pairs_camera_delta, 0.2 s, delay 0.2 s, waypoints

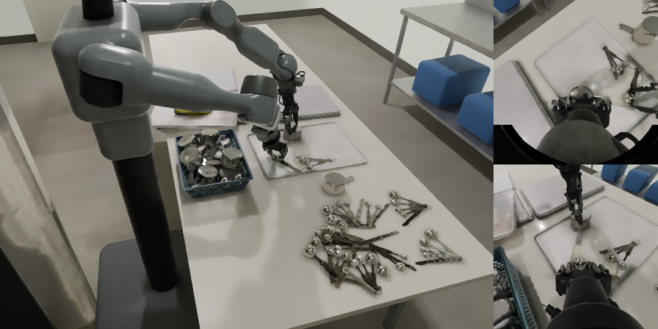R 128 -35 1509, 21 39 90, 92 24 -32, 49. L 207 -158 1619, 22 82 53, -42 57 -70, 89. Camera 928, -1 -78 -62

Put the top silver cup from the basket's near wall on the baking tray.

R: position x=-1 y=-10 z=-11 rotation rx=+0.3 ry=+0.2 rz=+0.0 grip=+1 | L: position x=-5 y=-7 z=-11 rotation rx=-0.1 ry=-0.1 rz=+0.0 grip=+1
